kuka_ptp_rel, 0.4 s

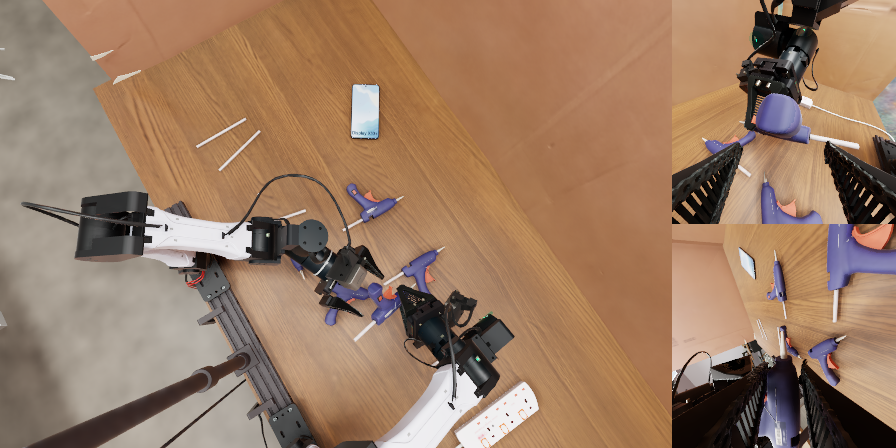R joints 6 111 85 -62 -55 16, 355 -73 157, -4 81 -58, -18 -58 -80, 30. L joints -32 79 35 25 32 1, 292 -29 194, 41 -87 -27, -87 -46 17, 82. Camera 218 -18 999, 11 17 -98, 85 -52 1

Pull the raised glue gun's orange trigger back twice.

R: GRIP(0.0)
L: PTP_REL {A1 -0.90, A2 2.79, A3 1.34, A4 1.47, A5 -0.70, A6 -0.32}
L: GRIP(81.9)
